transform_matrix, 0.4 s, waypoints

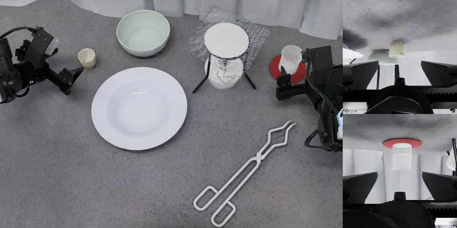R 574 -271 71, 92 16 -36, -17 99 0, 89. L 614 286 68, 67 -55 -50, 64 77 1, 90. Camera 3 -3 877, 49 4 -87, 0 -100 -4
right matrix: -0.350 -0.172 0.921 0.574 -0.063 0.985 0.160 -0.271 -0.935 -0.002 -0.355 0.071; gripper: 0.089
left matrix: -0.380 0.641 0.667 0.614 0.327 0.767 -0.552 0.286 -0.865 0.008 -0.501 0.068; gripper: 0.090

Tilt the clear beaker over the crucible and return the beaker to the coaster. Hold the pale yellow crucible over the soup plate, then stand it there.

right matrix: -0.350 -0.179 0.920 0.576 -0.064 0.984 0.168 -0.268 -0.935 0.000 -0.355 0.068
left matrix: -0.390 0.652 0.650 0.610 0.322 0.758 -0.566 0.281 -0.862 -0.011 -0.506 0.058
